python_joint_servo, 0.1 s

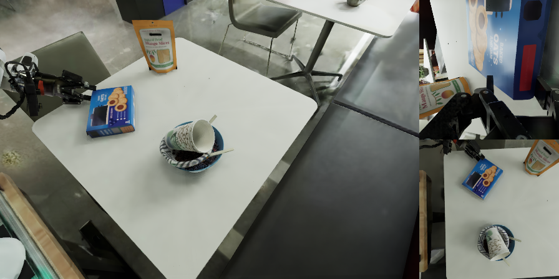R joints 34 40 22 -118 -85 104 64, 466 307 39, 69 -54 -48, -38 29 -88, 51. Camera 303 -394 568, 43 36 -83, 63 -77 -1
arm.servo_j([0.589, 0.690, 0.381, -2.060, -1.488, 1.810, 1.118])
arm.gripper.move(0.051)

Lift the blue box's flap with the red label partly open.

arm.servo_j([0.590, 0.643, 0.399, -2.084, -1.454, 1.799, 1.101])
arm.gripper.move(0.050)
